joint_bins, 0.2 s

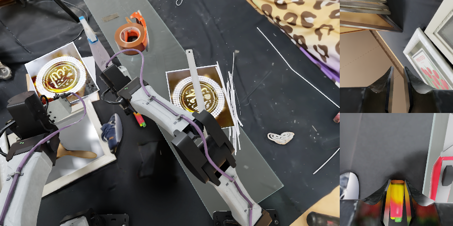R joints 43 138 112 -39 7 13, 397 128 17, 39 20 -90, 48 -88 2, 21. L joints 17 74 43 -8 -30 80, 292 442 167, 49 68 -55, -49 -31 -82, 15. Camera 77 2 762, 37 -1 -93, -3 -100 0

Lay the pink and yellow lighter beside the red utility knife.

127 128 128 128 127 128 101 128 128 128 128 128 128 48
